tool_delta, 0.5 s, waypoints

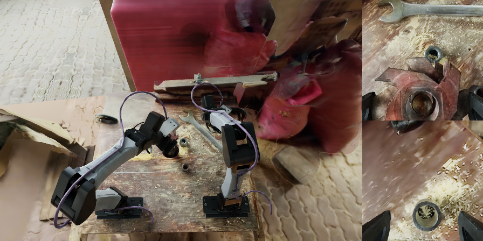R 197 913 500, 34 87 36, 71 0 -70, 64. L -51 817 373, 42 82 39, 69 0 -73, 86. Camera 977, 1 87 49, 100 -1 0

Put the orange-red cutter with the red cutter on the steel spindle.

R500500500500500500499 L489499516500499500459
